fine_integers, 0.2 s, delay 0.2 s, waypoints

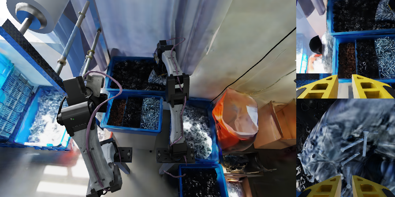R 487 -95 95, 16 5 -99, 33 -94 0, 13. L 159 181 347, 67 -4 -74, -7 -100 -1, 16. Camera -172 -11 926, 50 -1 -87, 1 -100 1
48653,-9463,9539,-30607,-5197,-2634,1252,15883,18103,34659,29155,-1105,11307,1578

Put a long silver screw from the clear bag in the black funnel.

48733,-9453,8386,-30733,-4636,-2569,1115,15875,18195,34604,29120,-1142,11299,1710
